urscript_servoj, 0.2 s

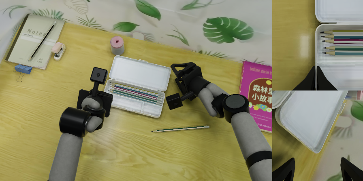R joints -35 28 -45 -57 -58 -31 2, 575 -97 52, 55 65 -52, 33 41 85, 59. L joints 19 0 -12 -128 -9 76 0, 457 130 26, 58 -3 -82, -7 -100 -1, 2. Camera 209 -34 804, 35 7 -94, 20 -98 0
servoj([-0.6102, 0.4846, -0.7830, -0.9941, -1.0048, -0.5413, 0.0264]) # right
rq_move(88) # right
servoj([0.3316, 0.0011, -0.2047, -2.2400, -0.1643, 1.3212, 0.0002]) # left
rq_move(249) # left

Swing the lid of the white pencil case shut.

servoj([-0.6048, 0.4595, -0.7701, -0.9695, -1.0267, -0.5418, 0.0313]) # right
rq_move(86) # right
rq_move(255) # left
